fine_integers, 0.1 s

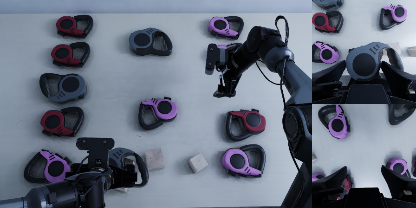R 414 -202 92, 4 26 -97, 98 -18 0, 99. L 136 116 115, 34 0 -94, -1 -100 0, 99. Camera 1 5 851, 40 -2 -92, 0 -100 2
41353,-20160,9220,-22720,-18901,-2966,9867,13597,11643,11494,30913,-96,5386,9852

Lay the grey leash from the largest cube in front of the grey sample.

41338,-20187,9205,-22720,-18901,-2966,9980,14098,11740,10403,30903,-13,5448,9980
